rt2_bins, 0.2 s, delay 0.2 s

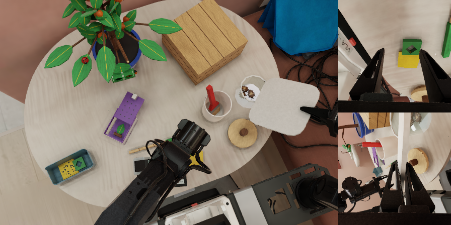R 208 -331 157, 64 53 -55, -42 -36 -83, 5. L 198 19 59, -2 -8 -100, 96 -28 1, 50. Camera 165 54 910, 21 -7 -98, -34 -94 0

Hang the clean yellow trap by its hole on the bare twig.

0 128 128 134 127 128 127 255 129 125 123 128 128 128 128
